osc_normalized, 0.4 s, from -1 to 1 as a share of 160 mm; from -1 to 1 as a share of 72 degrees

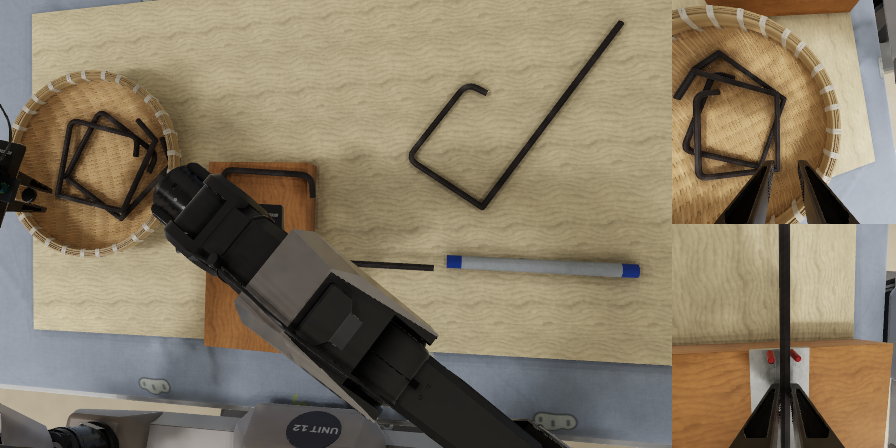R 249 25 84, -18 9 -98, -98 6 19, 8. L 342 359 137, -16 4 -99, -96 24 16, 20. Camera 297 -206 736, 0 22 -98, -2 -97 -22

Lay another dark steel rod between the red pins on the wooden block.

[-0.001, 0.001, 0.008, 0.004, 0.000, 0.008, 0.45, 0.000, 0.000, 0.000, 0.000, 0.000, 0.000, 0.56]
